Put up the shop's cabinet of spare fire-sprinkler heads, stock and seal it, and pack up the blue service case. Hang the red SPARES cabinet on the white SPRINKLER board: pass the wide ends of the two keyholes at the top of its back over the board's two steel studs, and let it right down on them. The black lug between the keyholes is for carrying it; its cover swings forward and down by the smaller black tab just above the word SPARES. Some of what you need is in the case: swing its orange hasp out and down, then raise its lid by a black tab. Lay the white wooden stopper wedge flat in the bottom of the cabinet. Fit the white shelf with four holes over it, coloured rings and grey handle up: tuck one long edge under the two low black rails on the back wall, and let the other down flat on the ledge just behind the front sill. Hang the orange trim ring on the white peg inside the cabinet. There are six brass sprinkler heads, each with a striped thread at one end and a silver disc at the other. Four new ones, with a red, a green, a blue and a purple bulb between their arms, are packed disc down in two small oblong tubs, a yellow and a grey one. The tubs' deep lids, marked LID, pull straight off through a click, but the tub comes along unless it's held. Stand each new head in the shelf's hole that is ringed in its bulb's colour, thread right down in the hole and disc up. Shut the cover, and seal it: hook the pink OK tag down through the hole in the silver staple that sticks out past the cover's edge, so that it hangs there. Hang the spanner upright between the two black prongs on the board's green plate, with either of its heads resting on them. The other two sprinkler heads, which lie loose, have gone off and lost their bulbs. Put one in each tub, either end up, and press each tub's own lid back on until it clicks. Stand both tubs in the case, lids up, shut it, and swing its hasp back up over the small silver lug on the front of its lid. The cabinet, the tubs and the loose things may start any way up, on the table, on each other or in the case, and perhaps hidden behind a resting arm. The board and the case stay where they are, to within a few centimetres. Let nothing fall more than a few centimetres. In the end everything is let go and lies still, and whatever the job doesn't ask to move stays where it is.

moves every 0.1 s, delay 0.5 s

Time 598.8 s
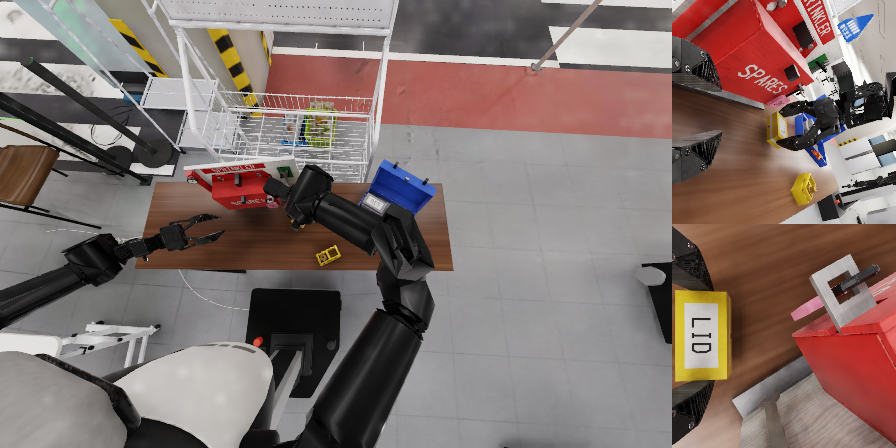C575 R471693309477597511543500590083e535596251 L407677296589526537524542412042e319610217

R517487474500511500490e522493480
R516488476500511501490e522489480
R519492477501511500490
R519495474501511500490
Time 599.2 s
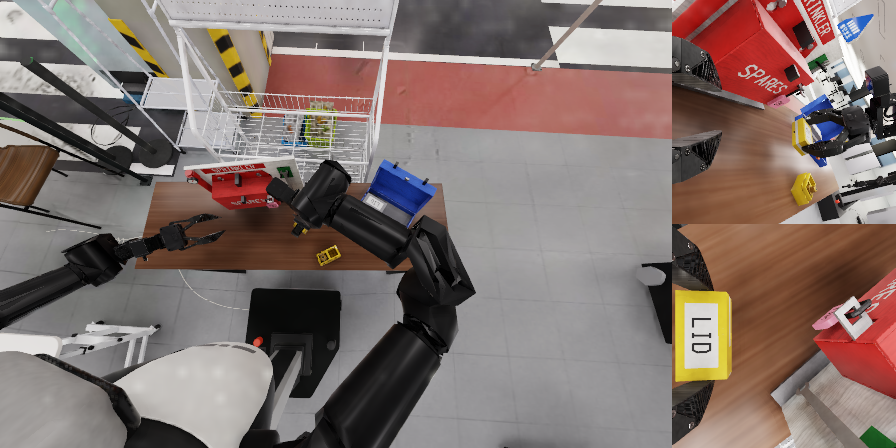C575 R478683299479597515557500582083e545594244 L407677296589526537524542412042e319610217

R517499474500510500490
R516503475500511500490
R517506474500511500490
R516507473499510500490
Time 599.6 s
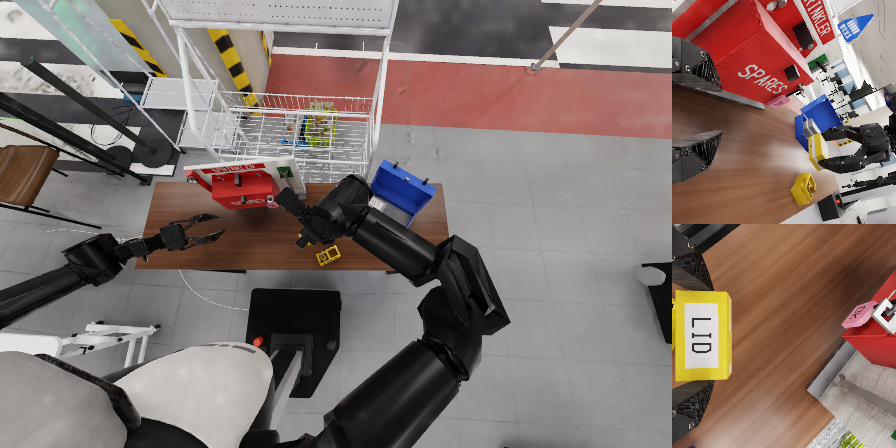C575 R485678288482597518570500572083e554593235 L407677296589526537524542412042e319610217

R509504484500506500490
R507503488500504500490
R508503488500505500490
R508504487500505500490
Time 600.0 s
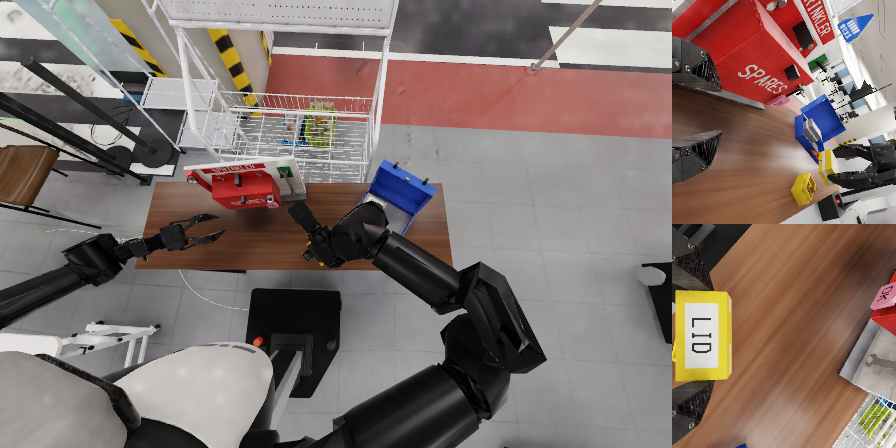C575 R493680277485597522581499559083e561591225 L407677296589526537524542412042e319610217

R505503489500504501490
R504502492500503500490
R504502494500503500490
R503502495
